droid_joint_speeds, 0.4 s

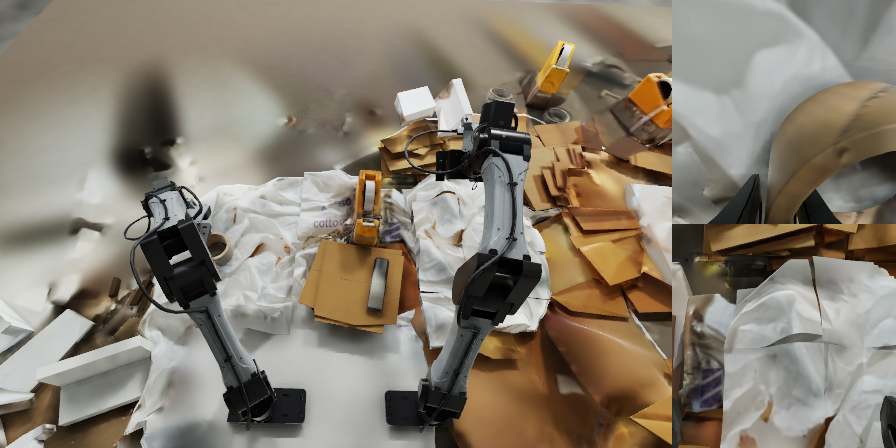R joints -10 117 129 -70 -5 -9, 489 -263 279, 52 -1 -85, -1 -100 1, 98. L joints 31 133 105 -60 3 31, 394 414 36, 6 -2 -100, -1 -100 2, 18. Camera -93 41 916, 55 -1 -83, 2 -100 2

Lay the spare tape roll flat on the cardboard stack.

[0.00, 0.00, 0.00, 0.00, 0.00, 0.00, 0.00, 0.00, 0.00, 0.01, -0.01, 0.00, 0.02, 1.00]
